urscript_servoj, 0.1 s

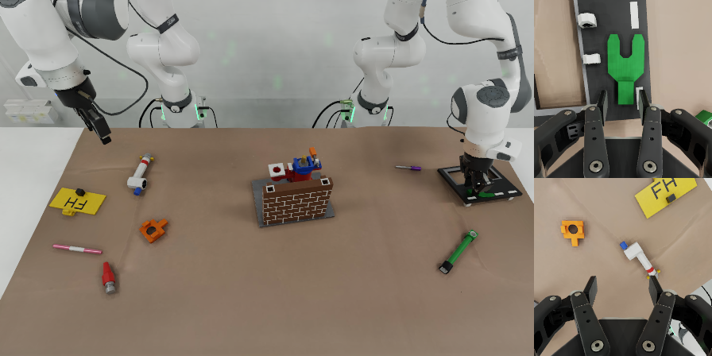R joints -3 -14 -4 -116 -1 102 39, 481 -463 296, 0 -1 -100, -70 -72 1, 66. L joints -3 -2 20 -143 29 153 -100, 476 618 57, 14 29 -95, 98 8 17, 38. Camera 1058 -40 876, -60 1 -80, 0 100 1
servoj([-0.0608, -0.2513, -0.0667, -2.0273, -0.0166, 1.7780, 0.6782]) # right
rq_move(64) # right
servoj([-0.0538, -0.0286, 0.3560, -2.4982, 0.5019, 2.6763, -1.7400]) # left
rq_move(145) # left

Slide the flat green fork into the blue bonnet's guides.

servoj([-0.0463, 0.0115, 0.3588, -2.4815, 0.5025, 2.7007, -1.7513]) # left
rq_move(144) # left
